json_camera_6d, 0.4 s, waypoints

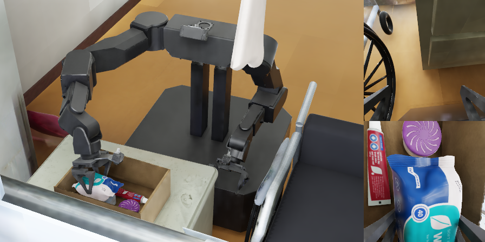R -252 188 1642, 12 96 26, -39 29 -88, 71. L 153 238 2040, -34 93 -15, -90 -27 36, 99. Base. Camera 1230, 0 -79 -61
{"right": {"position": [-0.252, 0.188, 1.642], "rotation": [0.915, -0.001, -0.403, -0.386, 0.287, -0.877], "gripper": 0.071}, "left": {"position": [0.153, 0.238, 2.040], "rotation": [-0.289, -0.257, -0.922, -0.895, -0.268, 0.356], "gripper": 0.099}, "base": [0.000, 0.000, 0.000]}

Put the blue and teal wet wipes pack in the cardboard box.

{"right": {"position": [-0.252, 0.194, 1.646], "rotation": [0.915, -0.001, -0.403, -0.386, 0.287, -0.877], "gripper": 0.063}, "left": {"position": [0.153, 0.238, 2.040], "rotation": [-0.290, -0.257, -0.922, -0.895, -0.268, 0.356], "gripper": 0.099}, "base": [0.000, 0.000, 0.000]}
